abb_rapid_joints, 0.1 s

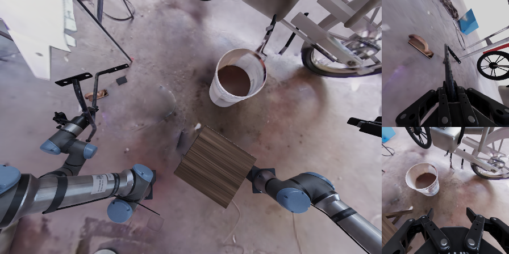R joints -72 -55 -112 -78 81 17, 378 -483 607, 46 -1 -89, -1 -100 0, 88. L joints -30 -122 -130 5 42 -4, 545 697 220, 77 -15 -62, 47 -53 71, 24. Camera 364 79 941, 4 -2 -100, -4 -100 2
T_ROB_R: MoveAbsJ [-71.7,-54.5,-112.0,-77.5,81.2,16.6], vmax, fine, tool0;
T_ROB_R: g_MoveTo 87.6;
T_ROB_L: MoveAbsJ [-30.4,-122.4,-129.5,4.6,42.4,-4.2], vmax, fine, tool0;
T_ROB_L: g_MoveTo 23.8;

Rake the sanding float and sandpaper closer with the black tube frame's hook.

T_ROB_L: MoveAbsJ [-39.1,-121.9,-137.8,26.0,45.8,-2.4], vmax, fine, tool0;
T_ROB_L: g_MoveTo 0.0;
